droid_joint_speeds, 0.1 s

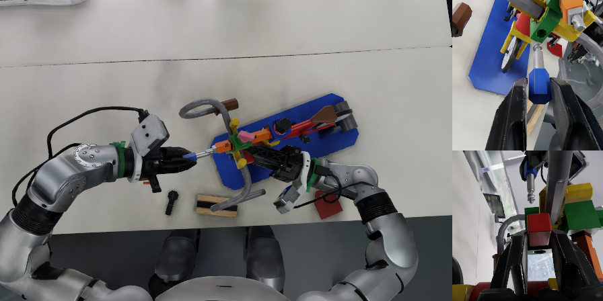R joints -45 -58 50 19 -33 -58 -34, 276 -38 174, 24 95 19, 9 -22 97, 16. L joints -65 81 -40 -11 -101 56 -31, 258 70 196, 13 -85 -51, -77 -41 49, 16. Camera 176 -7 862, 15 2 -99, 3 -100 -1

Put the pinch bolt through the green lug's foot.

[0.00, 0.00, 0.00, 0.00, 0.00, 0.00, 0.00, 1.00, -0.04, -0.15, -0.02, 0.05, 0.01, 0.02, 0.11, 1.00]
